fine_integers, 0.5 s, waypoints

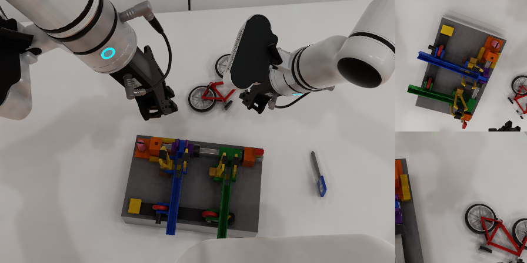R 466 -93 94, 39 25 -89, 87 -41 27, 17. L 359 46 274, 7 -33 -94, 99 13 3, 14. Camera 87 33 753, 42 -4 -91, -10 -100 0
46606,-9325,9450,25227,17019,7490,1677,35871,4644,27381,18890,21320,-2893,1368

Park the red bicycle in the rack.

47350,-11295,9484,27052,14473,7669,1661,36099,4383,29021,18727,21782,-2263,1348
